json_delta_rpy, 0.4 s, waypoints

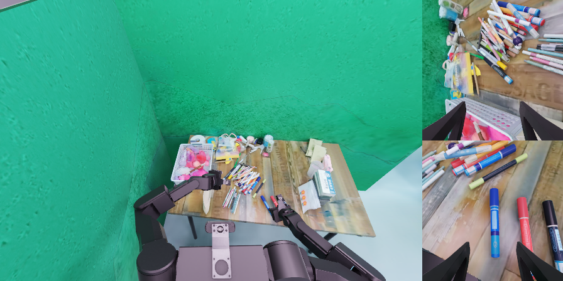R 348 -319 93, 67 22 -71, 30 -95 -1, 51. L 497 -21 192, 57 -48 -66, -73 8 -68, 59. Camera -128 11 1171, 69 1 -73, -1 -100 -3

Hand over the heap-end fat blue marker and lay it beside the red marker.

{"right": {"position": {"x": -0.9, "y": -1.2, "z": 11.3}, "rotation": {"roll": -0.4, "pitch": -0.5, "yaw": 0.5}, "grip": 0.52}, "left": {"rotation": {"roll": 0.0, "pitch": 0.0, "yaw": 0.1}, "grip": 0.60}}
